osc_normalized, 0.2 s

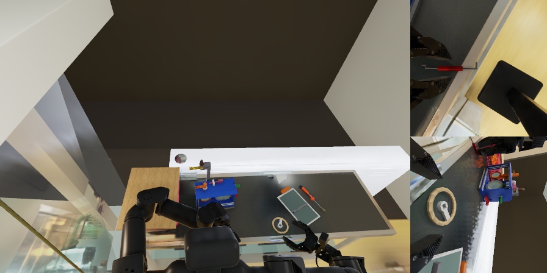R 301 -450 23, 67 69 -26, 72 -70 0, 103. L 280 -72 31, 1 1 -100, -51 86 1, 35. Camera -85 24 1179, 68 -4 -73, -3 -100 2

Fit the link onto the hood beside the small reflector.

[0.000, 0.000, 0.000, 0.000, 0.000, 0.000, -0.99, 0.002, 0.000, -0.028, 0.001, -0.006, 0.000, 0.31]
